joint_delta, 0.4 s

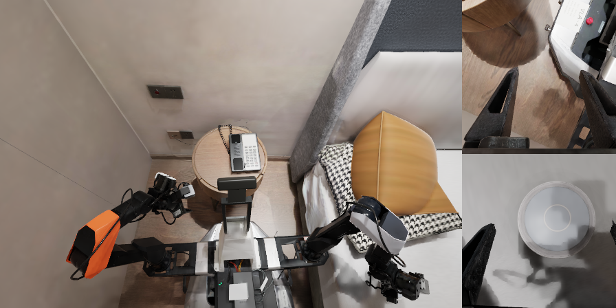R joints -137 100 -20 -23 23 -13, -171 -579 195, -27 -64 -72, -92 38 1, 100. L joints -32 65 -43 32 -12 37, 168 198 248, 17 -47 -87, -94 -34 0, 55. Camera -99 28 1119, 50 -3 -87, -6 -100 0

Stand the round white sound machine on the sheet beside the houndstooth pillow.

R475436437627514482501 L500500500500500500501
